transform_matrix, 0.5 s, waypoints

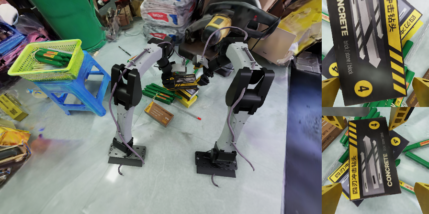R 426 -116 169, 4 69 -73, 100 2 7, 94. L 405 10 143, 2 -38 -92, -100 -1 -2, 94. Camera -83 3 712, 47 9 -88, 10 -99 -5
right matrix: -0.066 0.997 0.036 0.426 0.726 0.023 0.687 -0.116 0.684 0.071 -0.726 0.169; gripper: 0.094
left matrix: 0.004 -1.000 0.024 0.405 -0.925 -0.013 -0.381 0.010 0.381 -0.021 -0.924 0.143; gripper: 0.094

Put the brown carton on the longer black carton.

right matrix: 0.371 0.920 0.125 0.277 0.653 -0.355 0.669 -0.008 0.660 -0.166 -0.733 0.180
left matrix: 0.465 -0.853 0.237 0.367 -0.809 -0.518 -0.278 0.185 0.360 -0.063 -0.931 0.186
